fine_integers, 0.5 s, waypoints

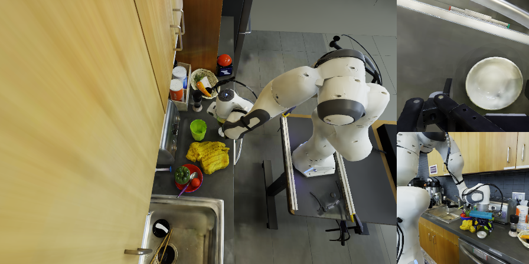R 427 -135 157, -8 -4 -100, -25 97 -1, 86. Camera 532 422 1226, 3 -45 -89, -100 -6 -1
42727,-13472,15658,3824,-30312,381,8640

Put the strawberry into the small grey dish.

45537,-8078,20642,2168,-30888,60,8615
